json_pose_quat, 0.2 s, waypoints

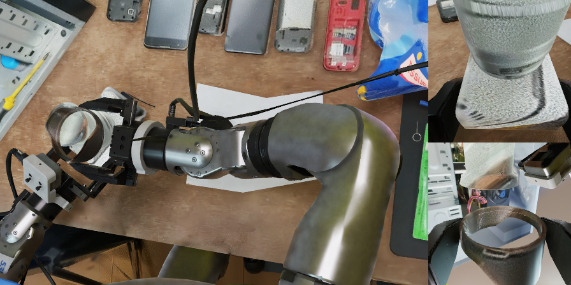R 206 152 167, 14 99 -8, -99 14 0, 68. L 203 207 38, 78 -52 -36, -55 -83 0, 67. Camera 162 -197 709, 6 31 -95, 2 -95 -31
{"right": {"position": [0.206, 0.152, 0.167], "rotation": [0.512, -0.482, 0.556, 0.444], "gripper": 0.068}, "left": {"position": [0.203, 0.207, 0.038], "rotation": [0.164, 0.789, -0.237, 0.543], "gripper": 0.067}}

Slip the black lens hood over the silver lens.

{"right": {"position": [0.216, 0.166, 0.169], "rotation": [0.520, -0.476, 0.555, 0.441], "gripper": 0.053}, "left": {"rotation": [0.164, 0.788, -0.237, 0.543], "gripper": 0.050}}
